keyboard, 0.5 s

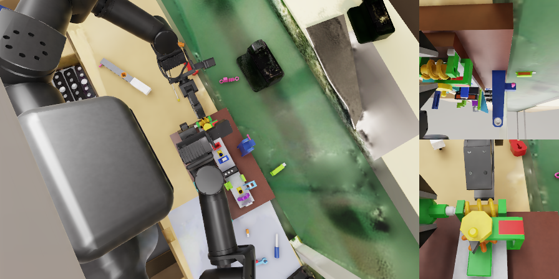R -83 875 186, -23 87 44, 40 49 -78, 30. L -34 868 249, 43 34 -83, 16 -94 -30, 32. Camera 973, 0 98 18, 100 0 0

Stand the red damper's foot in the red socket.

R> d3 r1 w2 x12 L> a4 r4 w9 x1
